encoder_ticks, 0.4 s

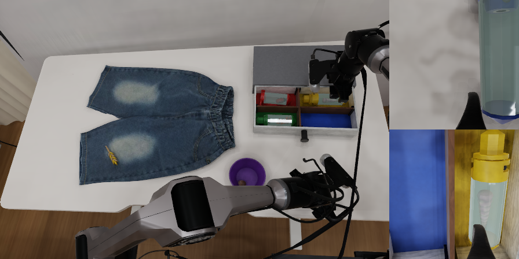R joints 4 131 -100 -1 56 -82, 478 -271 93, 11 -1 -99, 99 -5 11, 41. L joints -73 141 -104 9 44 -24, 172 -189 51, 14 -20 -97, -82 -58 0, 55. Camera 1 1 856, 41 15 -90, 5 -99 -14
2092,3539,905,2041,2689,1119,41,1216,3652,862,2148,2554,1780,55

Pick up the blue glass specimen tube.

2092,3539,905,2041,2689,1119,41,1224,3688,838,2150,2534,1779,56
